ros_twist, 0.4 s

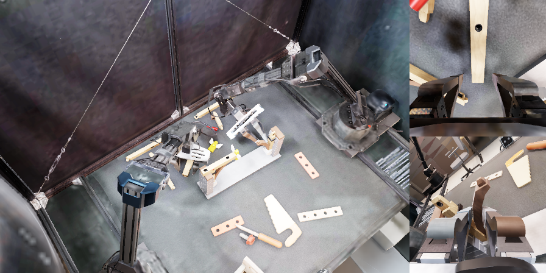R 116 -128 110, -96 -12 -27, 7 79 -60, 11. L 219 124 23, -9 12 -99, -79 -61 0, 44. Camera -285 417 1215, 41 -31 -86, -59 -80 0

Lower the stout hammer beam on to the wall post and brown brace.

right_twist: {linear: {x: 0.000, y: 0.000, z: 0.000}, angular: {x: 0.00, y: 0.00, z: 0.00}}
right_gripper: {position: 0.008}
left_twist: {linear: {x: 0.001, y: -0.001, z: -0.019}, angular: {x: 0.00, y: 0.00, z: 0.00}}
left_gripper: {position: 0.044}
